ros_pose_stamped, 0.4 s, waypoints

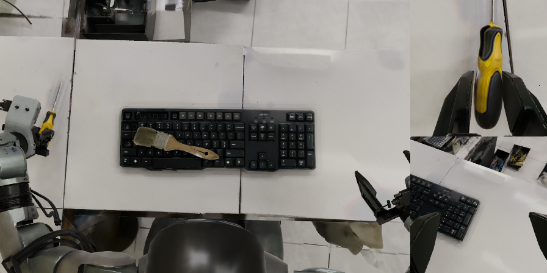R 177 -275 242, 74 34 -58, 41 -91 -1, 82. L 228 372 46, 32 -10 -94, -21 -98 3, 25. Camera 164 13 878, 8 1 -100, 4 -100 -1
right_pose: {position: {x: 0.1770, y: -0.2746, z: 0.2417}, orientation: {x: -0.869, y: -0.183, z: -0.448, w: 0.101}}
right_gripper: {position: 0.0818}
left_pose: {position: {x: 0.2282, y: 0.3720, z: 0.0460}, orientation: {x: 0.980, y: -0.102, z: 0.167, w: 0.032}}
left_gripper: {position: 0.0251}

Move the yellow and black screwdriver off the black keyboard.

right_pose: {position: {x: 0.1770, y: -0.2745, z: 0.2417}, orientation: {x: -0.869, y: -0.183, z: -0.448, w: 0.102}}
left_pose: {position: {x: 0.2229, y: 0.3799, z: 0.0184}, orientation: {x: 0.981, y: -0.101, z: 0.165, w: 0.023}}
left_gripper: {position: 0.0000}
